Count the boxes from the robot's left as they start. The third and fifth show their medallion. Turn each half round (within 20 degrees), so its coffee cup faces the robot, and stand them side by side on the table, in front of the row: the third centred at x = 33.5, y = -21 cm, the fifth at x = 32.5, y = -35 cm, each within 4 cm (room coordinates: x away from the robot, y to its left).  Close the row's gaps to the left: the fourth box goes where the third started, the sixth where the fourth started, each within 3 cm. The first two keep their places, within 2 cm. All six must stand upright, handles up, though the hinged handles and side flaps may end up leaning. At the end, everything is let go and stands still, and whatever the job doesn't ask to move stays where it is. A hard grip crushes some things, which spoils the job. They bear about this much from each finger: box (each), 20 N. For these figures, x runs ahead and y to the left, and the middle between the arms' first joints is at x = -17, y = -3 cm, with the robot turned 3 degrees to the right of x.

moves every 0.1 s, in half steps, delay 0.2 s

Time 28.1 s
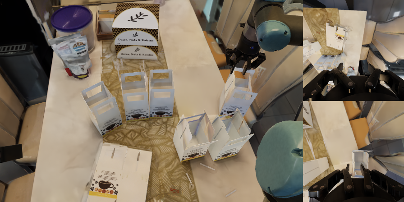C554 R585672405500600500598500480042 L419622304494588548401501486088

R488560500500502500477
R490546503500500500479
R492536501498500500494
R496520499498500500484
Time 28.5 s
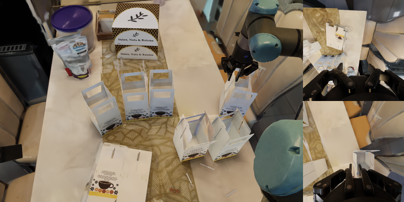C554 R583682405500600501598500479019 L419622304494588548401501486088

R498510498498500500484
R500502498500500500485
hold
hold
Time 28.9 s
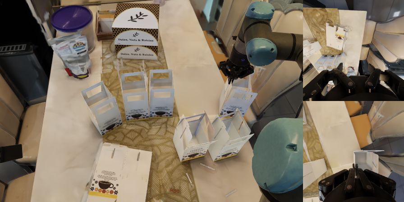C554 R582684405500600500598500479004 L419622304494588548401501486088

hold
R492500501
R486500500
R466500501
R453500504
R447492505
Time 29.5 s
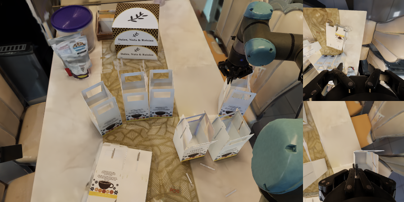C554 R580684405500600500598500479004 L419622304494588548401501486088

R451488503
R449490503
R445496503
R429500505
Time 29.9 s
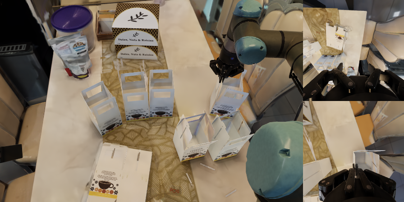C554 R571682406500600500598500479004 L419622304494588548401501486088

R415500505
R398500506
R394502506
R392502508
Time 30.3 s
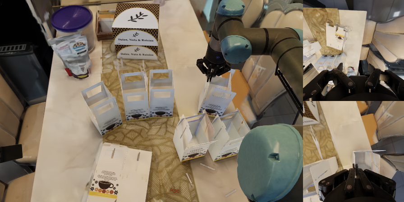C554 R556682407500600500598500479004 L419622304494588548401501486088

R396502506
R412506506
R429510505
R453510502
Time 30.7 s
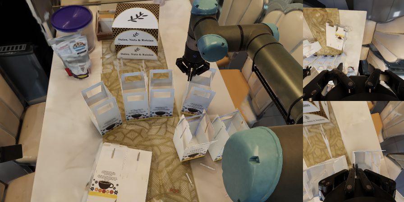C554 R537682408500600500598500479004 L419622304494588548401501486088

R467506502
R486504500
R494504501
hold
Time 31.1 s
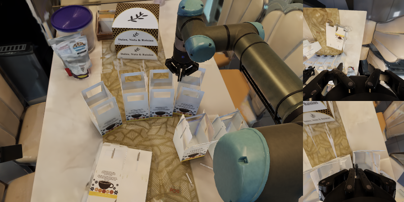C554 R530683408500600500598500479004 L419622304494588548401501486088

hold
R498502500500500500514
R500502500500500500512
R500490500500500500512
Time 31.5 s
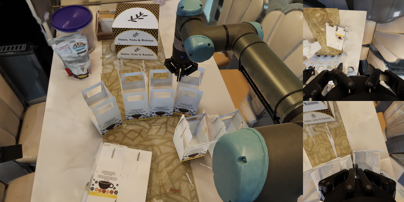C554 R530683408500600500598500479004 L419622304494588548401501486088

R500480500
R500448500
R500424500
R502392488502500500540
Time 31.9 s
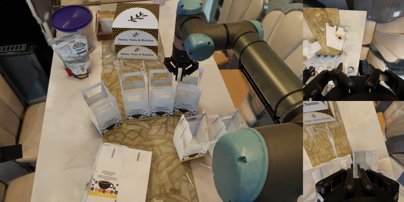C554 R530681408500600499598500479016 L419622304494588548401501486088

R505380475502500500540
R511382445502500500540
R516394424500500500540
R517416418500500500540
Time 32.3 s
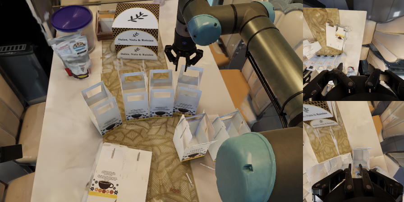C554 R531661404500600500598500479042 L419622304494588548401501486088

R514428427500500500533
R511452451500500500520
R509466467500500500508
R504484486
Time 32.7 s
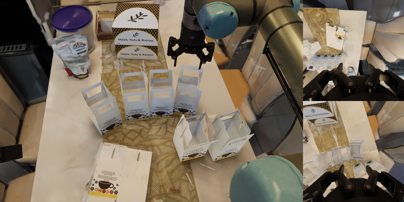C554 R534648391500600499598500479087 L419622304494588548401501486088

R501490492
R500496498
R500496498
R500496498
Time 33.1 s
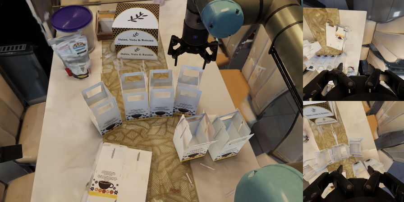C554 R534646389500600499598500479087 L419622304494588548401501486088

hold
hold
hold
hold
hold
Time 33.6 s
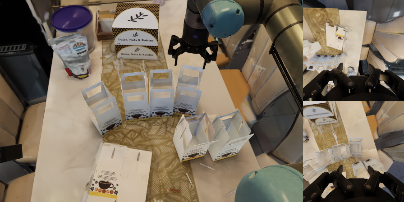C554 R534646389500600499598500479087 L419622304494588548401501486088

hold
hold
hold
hold
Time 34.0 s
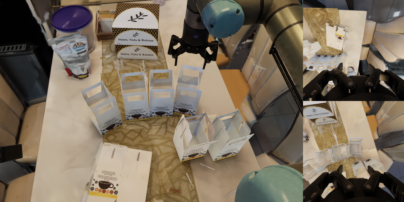C554 R534646389500600499598500479087 L419622304494588548401501486088

hold
hold
hold
hold
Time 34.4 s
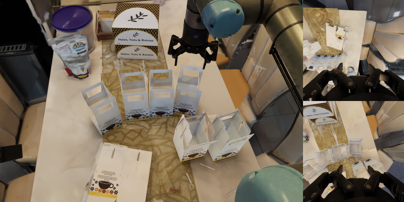C554 R534646389500600499598500479087 L419622304494588548401501486088

hold
hold
hold
hold
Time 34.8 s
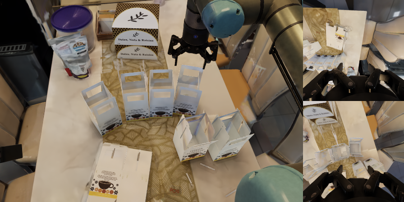C554 R534646389500600499598500479087 L419622304494588548401501486088

done
